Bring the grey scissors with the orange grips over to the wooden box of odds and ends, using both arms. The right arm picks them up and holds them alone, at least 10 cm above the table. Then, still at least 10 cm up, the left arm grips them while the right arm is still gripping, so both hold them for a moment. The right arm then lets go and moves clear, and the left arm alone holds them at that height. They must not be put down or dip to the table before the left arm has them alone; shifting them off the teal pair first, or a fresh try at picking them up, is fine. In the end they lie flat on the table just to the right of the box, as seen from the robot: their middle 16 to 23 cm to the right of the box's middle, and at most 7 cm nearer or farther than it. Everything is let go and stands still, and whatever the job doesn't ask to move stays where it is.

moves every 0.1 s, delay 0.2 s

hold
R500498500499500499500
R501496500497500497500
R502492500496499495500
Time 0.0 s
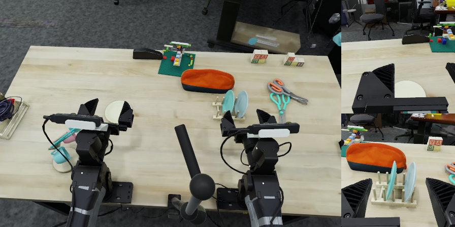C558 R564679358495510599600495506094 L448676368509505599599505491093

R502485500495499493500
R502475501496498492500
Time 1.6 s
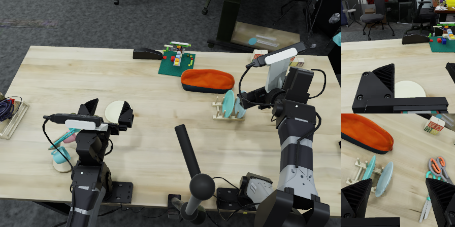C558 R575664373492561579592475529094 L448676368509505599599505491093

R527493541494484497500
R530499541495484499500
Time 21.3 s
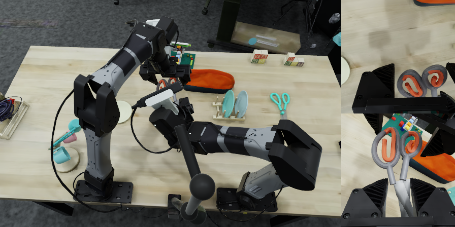C558 R503678368494542591587458525037 L499680387521596516597482481093

L496492487
L496494487
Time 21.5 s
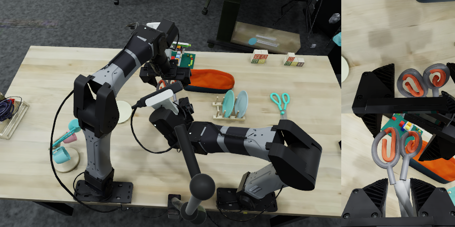C558 R502678368494542590587458525037 L499681386521597515597482481093

L496497486
L496496489
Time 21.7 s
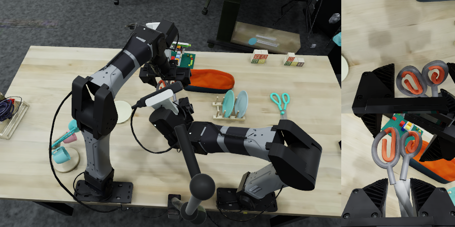C558 R502679368494542590587458526037 L499681385522596516596481481093

L496496492
L496495494
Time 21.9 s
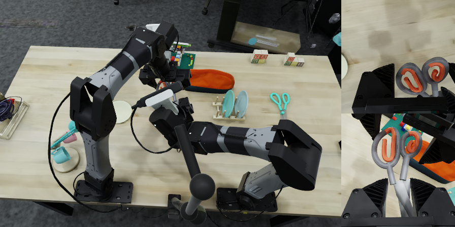C558 R502679368494542590587458526037 L499681384522596516596481481093

L496495493
L496495494
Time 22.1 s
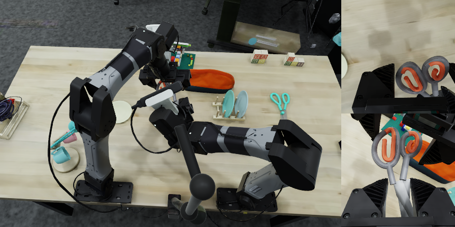C558 R502679368494542590587458526037 L499681383522596516596481481093

L496495494
L497495495
L498497497
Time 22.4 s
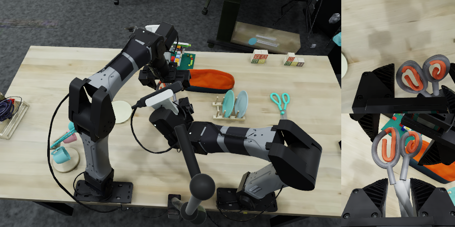C558 R502679368494542590587458526037 L499681383522596516596481481093

hold
hold
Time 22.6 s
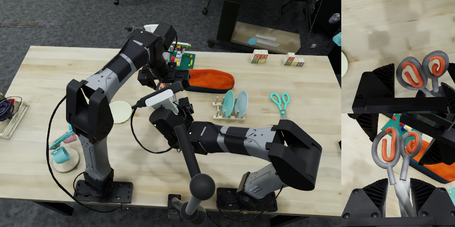C558 R502679368494542590587458526037 L498680382523596517596481481093

hold
hold
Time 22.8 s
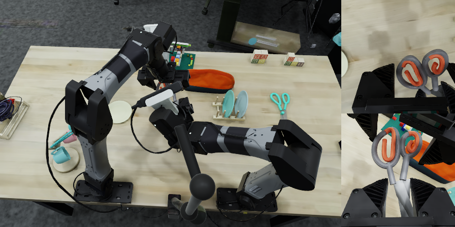C558 R502679368494542590587458526037 L498679382523596517596481481093

L500501501500500500460
L500501500500500500460
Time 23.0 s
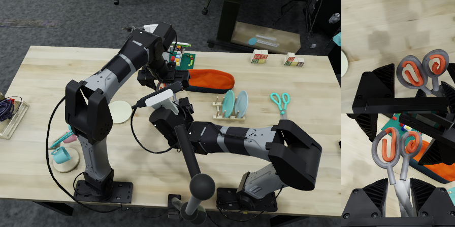C558 R502679368494542590587458526037 L498680382523596517596481481093

L501500500500500499460
L501500500500500499460
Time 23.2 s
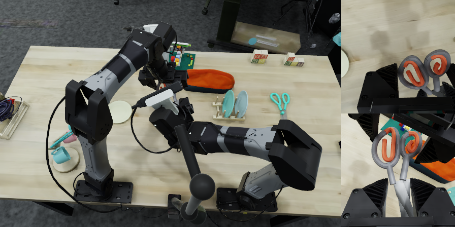C558 R503679368494542590587458525037 L498680382522596517596481481084

L501500500500500500460
hold
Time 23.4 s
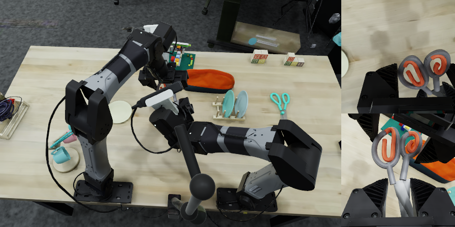C558 R503679368494542590587458525037 L498680382522596517596481482084

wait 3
R499499500500499500521
R499499500500499500521
R499499500500500500519
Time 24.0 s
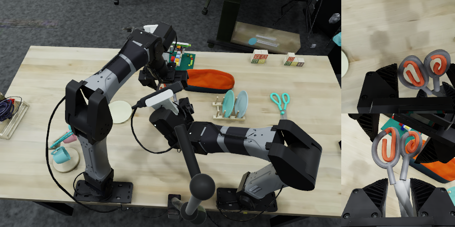C558 R503679368494543590587458525038 L498680382522596517596481481084

hold
hold
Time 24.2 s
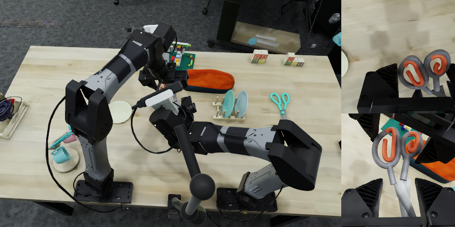C558 R503679368494543590587458526056 L498680382522596517596481482084

hold
hold
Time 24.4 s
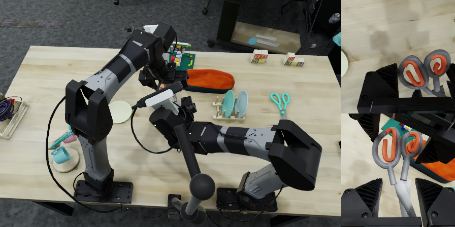C558 R503679368494543590587458526057 L498680382522596517596481482084

R499492490501500500506
R500485481501500500506
R503472473501501503513
R503459472503502507511
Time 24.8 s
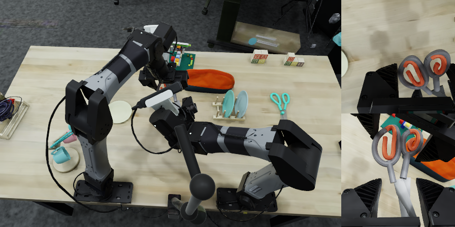C558 R503680367495544589585455527061 L498680382522596517596481482084

R502456477505503511505
R511456485505504513507 L491501506499497500490
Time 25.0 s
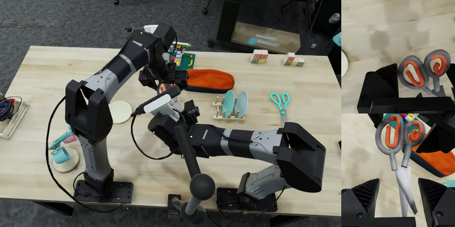C558 R505678361496547588583452530069 L498680382522596517596481482084

R522459490503505512507 L482503511499493500490
R524461494502505512500 L478504514499492500490
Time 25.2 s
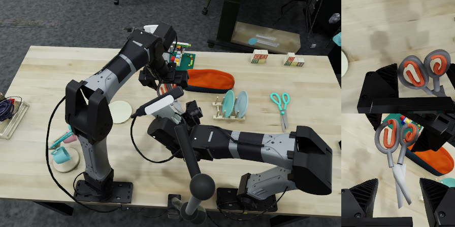C558 R505673357494546589584455529073 L498680382522596517596481482084

R523461498503504513506 L468507518498489501490
R524466501502504511506 L462509521498487501490
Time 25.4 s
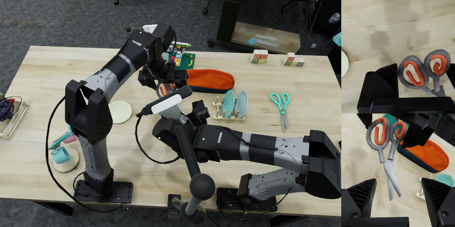C558 R510668355494546589586458528078 L497680383522596518597481483084

R527469501501503509500 L458511522497485501490
R518477502500502507500 L468511517497489501490
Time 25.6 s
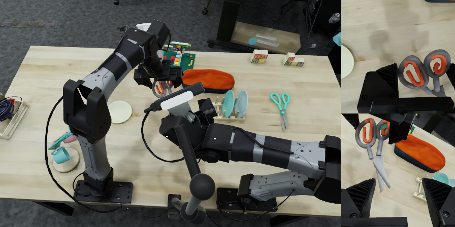C558 R512664354493544589589462526081 L494680385521596518597481487084

R517477501500501507505 L468513515496489501490
R520477501499500506505 L465512516496488501490
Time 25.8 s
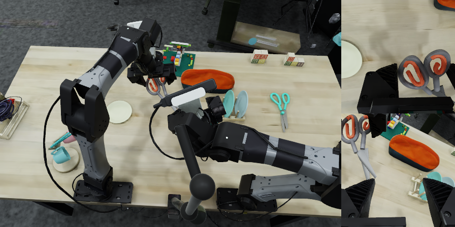C558 R519659354493543590591466523083 L486680389520596520598481497084

R525474502499500507500 L458512518496486501490
R517476501500500507500 L466509514497489501490
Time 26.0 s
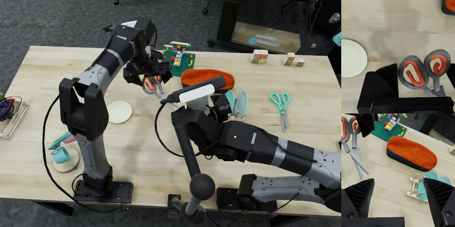C558 R522657354493543590592469522087 L482682391518596519598481502084

R516478501500499506505 L466507512497489501490
R519480501498499504505 L463506512498488501490
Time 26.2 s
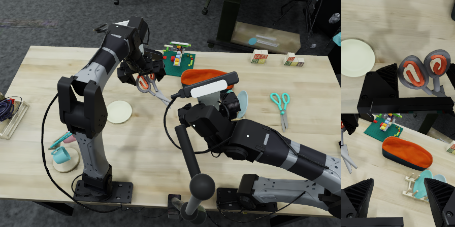C558 R527653354493543590594473521088 L476683394517597519598481509084

R525476501498499505500 L456507514497486501490
R515477500500498506500 L464507512497488501490
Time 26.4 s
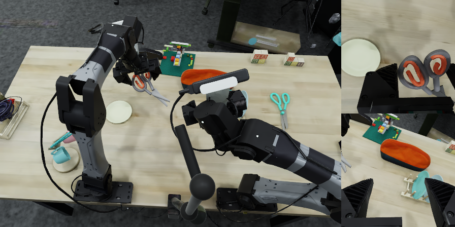C558 R529651354492542590595475520090 L473684395516597519598482513084

R504486499500496503500 L464508510497488501490
R496494498499496500500 L460508508497488501490
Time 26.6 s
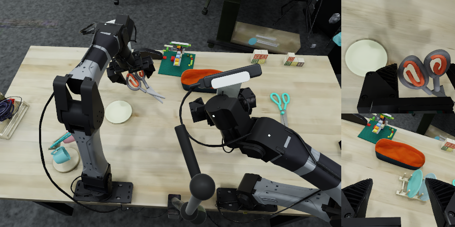C558 R536647354493543590596479518092 L465684398514597519596482521084

R495498499499497499500 L453507508497486501490
R496496500 L461506507498488501490
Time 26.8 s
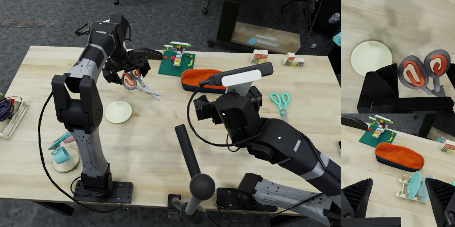C558 R537645354491542590596481519092 L461685399513597519595482526084

R496496500 L462507505497488501490
R496496500 L460507503497488501490
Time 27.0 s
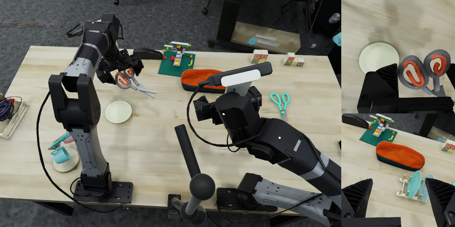C558 R537646354490542590596481520092 L454685400512598519593482533084

R498498500 L453508503497486501490
L461507502497489501490
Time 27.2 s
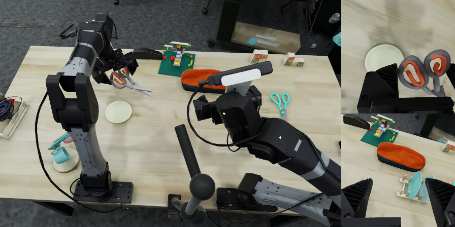C558 R536645354489542590596481520092 L450686401511598519591483538084

L461507500497489501490
L459507499497488500490
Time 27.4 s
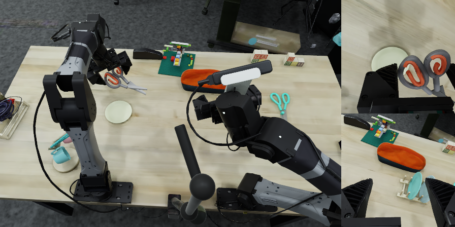C558 R536644354489542590596481520092 L445686402510598519589483543084

L453508497496486500490
L461507498497488500490
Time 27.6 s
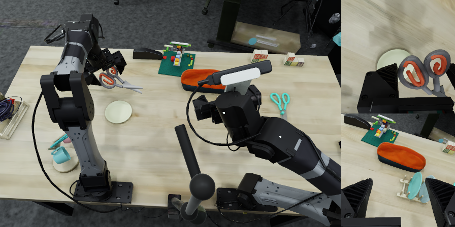C558 R536644354489542590596481521092 L438687402509598518585483549084

L463508496497489500490
L461508494497488500490
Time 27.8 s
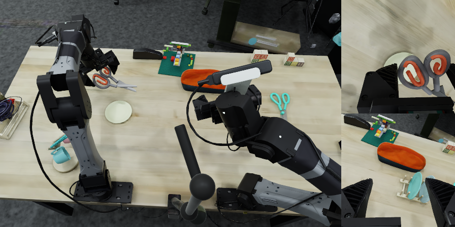C558 R536644354489542590596481521092 L431687402507598518581484556084

L455509493496486500490
L462508494496488500490
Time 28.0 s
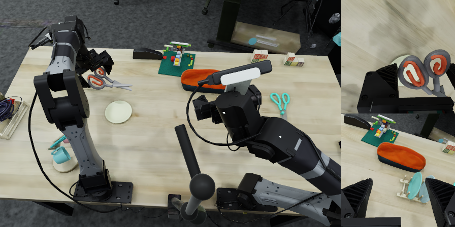C558 R536644354489542590596481521092 L427688401507598517579484560084

L462508492497489500490
L460508489497488500490
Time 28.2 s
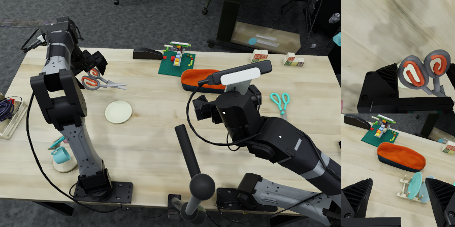C558 R536644354489542590596481521092 L420689400506598516574485566084

L455509486496486500490
L463509489497489500490
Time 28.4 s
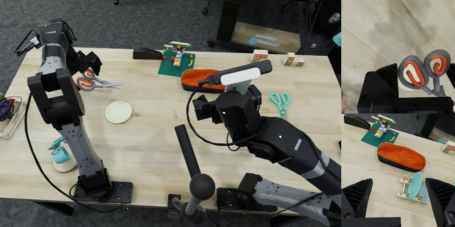C558 R536644354489542590596481521092 L417689400505599516571485568084

L464510488496489500490
L462510485496488500490
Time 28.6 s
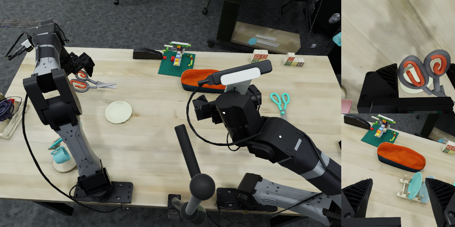C558 R536644354489542590596481521092 L409690398504599515565485574084

L456511482496486500490
L463510484496488500490
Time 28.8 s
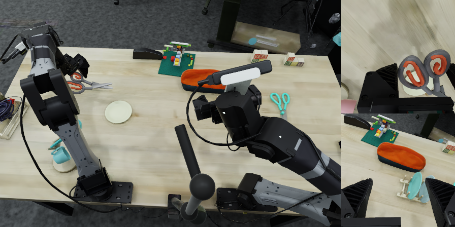C558 R536644354489542590596481521092 L405690397504599515562486577084

L464510482496488500490
L464510480497488500490
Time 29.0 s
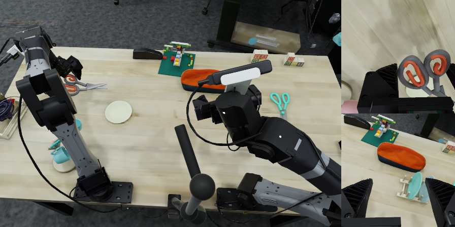C558 R536644354489542590596481521092 L398691394503599514556487582084

L459511477496487499490
L466511480496489499490
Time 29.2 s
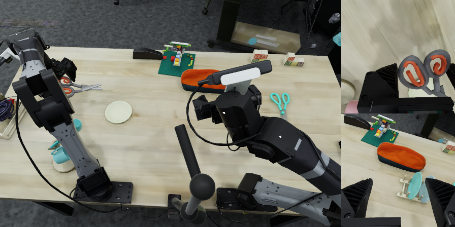C558 R536644354489542590596481521092 L394692393503599513551487585084

L467514479496489499490
L467514477496488499490
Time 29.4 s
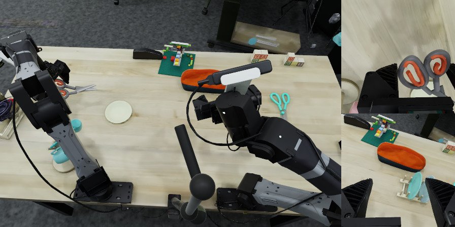C558 R536644354489542590596481521092 L388693390502599513545488588084

L463515473496487499490
L469515477496489499490
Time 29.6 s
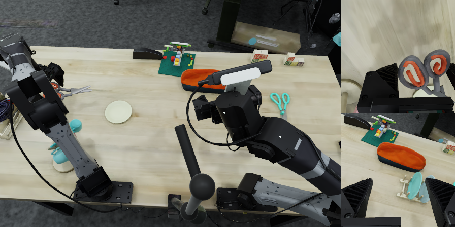C558 R536644354489542590596481521092 L383694387502599512541488590084

L470517475496489499490
L469518474497488499490
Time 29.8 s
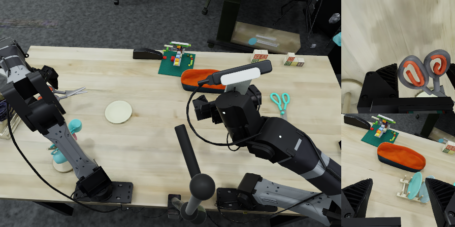C558 R536644354489542590596481521092 L378695384502599511535489593084

L467522469496487499490
L474522472496489498490
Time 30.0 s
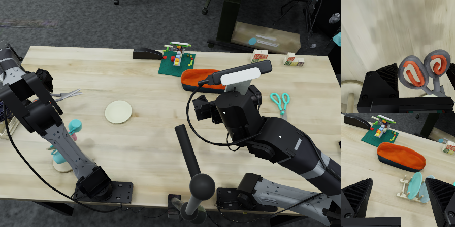C558 R536644354489542590596481521092 L374696381501599511530489595084

L479529470495490496490
L482535468494489496490
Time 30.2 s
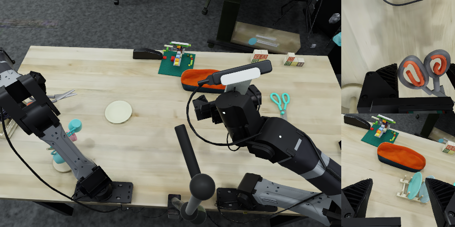C558 R536644354489542590596481521092 L368696378500599512524488596084

L480539464494488495490
L486534468494490495490
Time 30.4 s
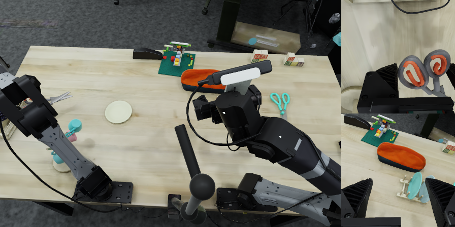C558 R536644354489542590596481521092 L365698376499599512519488597084

L491535473495493496490
L497535479495495496490
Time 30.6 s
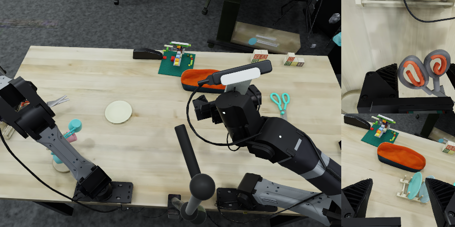C558 R536644354489542590596481521092 L361702372500599511513489599084

L500536480495496496490
L500533480495496496490
